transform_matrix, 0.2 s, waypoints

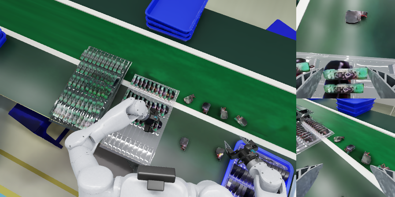R 262 -396 222, 76 31 -56, 39 -92 1, 82. L 339 -5 70, -13 -52 -85, -98 22 1, 76. Camera 65 31 1258, 35 2 -94, 9 -100 1
right matrix: 0.517 0.385 0.764 0.262 0.226 -0.923 0.312 -0.396 0.826 0.011 -0.564 0.222; gripper: 0.082
left matrix: -0.181 -0.975 -0.125 0.339 -0.828 0.220 -0.516 -0.005 0.531 0.010 -0.847 0.070; gripper: 0.076

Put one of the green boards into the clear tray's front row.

left matrix: -0.187 -0.975 -0.117 0.341 -0.825 0.220 -0.520 0.006 0.533 0.000 -0.846 0.114; gripper: 0.060
